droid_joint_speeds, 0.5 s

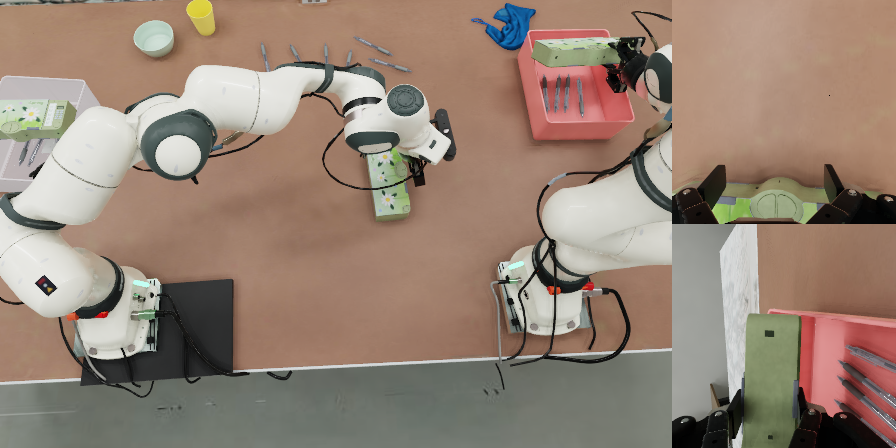R joints -17 9 -16 -140 125 140 -59, 547 -773 175, 87 3 -50, -50 -2 -87, 48. L joints -47 64 -37 -67 44 133 -4, 301 -244 64, 10 -24 -97, -99 -8 -8, 89. Camera -247 -3 1105, 35 -2 -94, -5 -100 0

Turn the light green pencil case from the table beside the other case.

[-0.11, 0.04, -0.13, 0.16, -0.99, -0.48, 0.36, 0.91, -0.01, 0.08, 0.01, 0.05, -0.03, -0.09, 0.08, 0.00]
